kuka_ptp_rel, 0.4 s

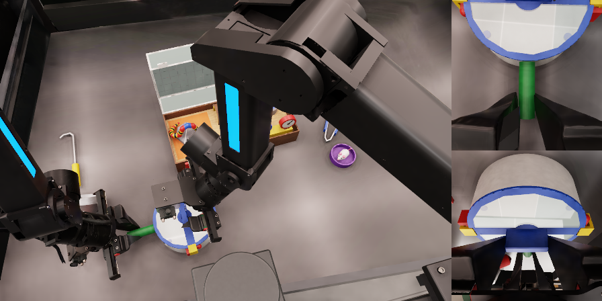R joints 40 161 69 26 -27 -47, 257 69 64, -3 56 -83, -100 -5 0, 46. L joints 1 162 52 23 27 -93, 250 175 31, 5 -46 -89, -100 -8 -1, 17. Camera 32 38 713, 47 -11 -88, -24 -97 0

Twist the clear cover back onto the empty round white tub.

R: PTP_REL {A1 -0.61, A2 -0.04, A3 1.85, A4 -4.10, A5 -1.39, A6 -4.45}
R: GRIP(65.1)
L: PTP_REL {A1 0.00, A2 0.00, A3 0.00, A4 0.00, A5 0.05, A6 -0.15}
L: GRIP(0.0)
